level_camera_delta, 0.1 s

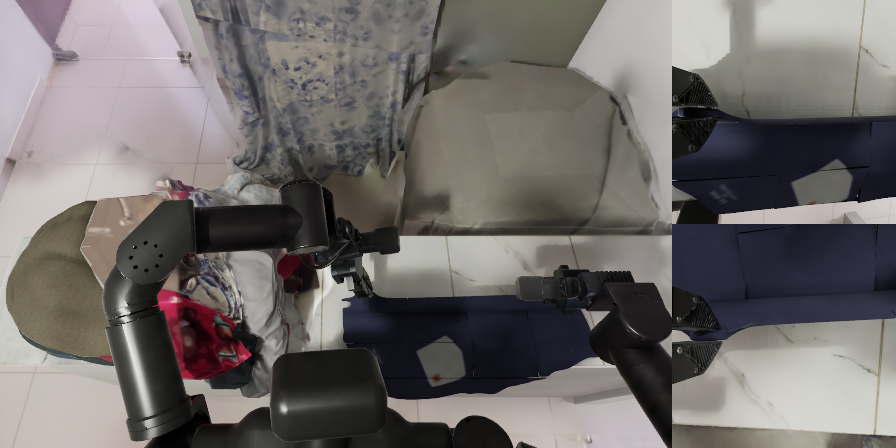R 477 997 322, 5 96 29, 1 -29 96, 9. L 59 998 324, 35 92 -17, -2 -17 -98, 9. Camera 1103, -1 89 45, 100 1 0

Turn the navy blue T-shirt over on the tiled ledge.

R488524551490500501491 L491525550506498498491
